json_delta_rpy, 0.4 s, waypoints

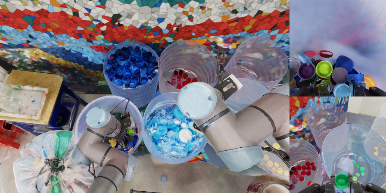R 467 -259 397, 18 -54 -82, -95 -32 0, 24. L 476 88 84, -12 -23 -97, -98 -10 15, 39. Camera 299 41 1005, 37 -9 -92, -23 -97 0

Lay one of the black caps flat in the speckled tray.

{"right": {"position": {"x": -4.5, "y": -57.4, "z": -2.9}, "rotation": {"roll": -0.1, "pitch": 0.0, "yaw": 0.0}, "grip": 0.00}, "left": {"position": {"x": 0.0, "y": -8.5, "z": -7.1}, "rotation": {"roll": 0.0, "pitch": 0.2, "yaw": 0.0}}}
